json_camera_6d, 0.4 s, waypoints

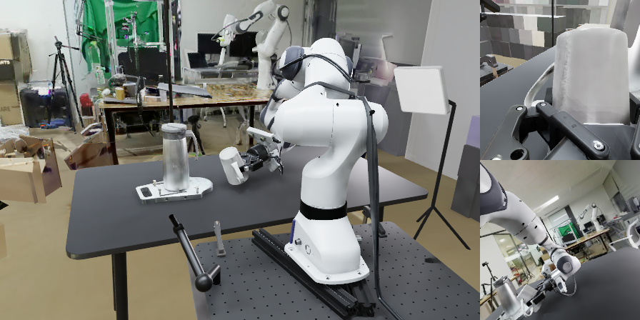R -33 30 1393, -73 36 -59, -68 -26 69, 79. Camera 587, 2 -94 -34
{"arm": {"position": [-0.033, 0.030, 1.393], "rotation": [-0.095, -0.898, -0.429, -0.681, -0.256, 0.686], "gripper": 0.079}}

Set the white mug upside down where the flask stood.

{"arm": {"position": [-0.035, 0.052, 1.401], "rotation": [-0.101, -0.894, -0.437, -0.686, -0.256, 0.682], "gripper": 0.039}}
